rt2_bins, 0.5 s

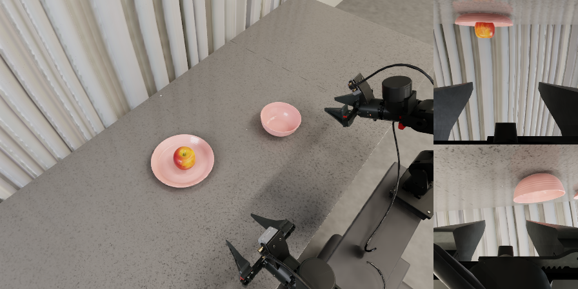R 313 -232 117, 89 10 -44, -7 99 8, 64. L 243 254 116, 100 2 -4, -2 100 -1, 84. Camera 105 472 792, 42 -42 -81, -71 -71 0

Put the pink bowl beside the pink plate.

0 168 138 122 139 174 140 101 128 128 128 128 128 128 0
